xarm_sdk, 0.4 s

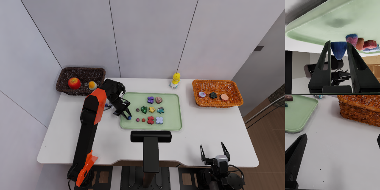R 127 -319 125, 100 7 -6, 8 -98 19, 94. L 314 106 37, -36 -53 -77, 79 -61 5, 21. Camera -111 29 900, 56 0 -83, 2 -100 2
right.set_servo_cartesian([126.9, -319.2, 124.7, 106.2, -78.4, 77.8])
right.set_gripper_position(850)
left.set_servo_cartesian([313.5, 106.2, 37.5, 176.6, 39.3, 50.6])
left.set_gripper_position(193)

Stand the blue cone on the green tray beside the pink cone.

left.set_servo_cartesian([313.0, 95.6, 25.7, 179.6, 43.6, 53.6])
left.set_gripper_position(0)
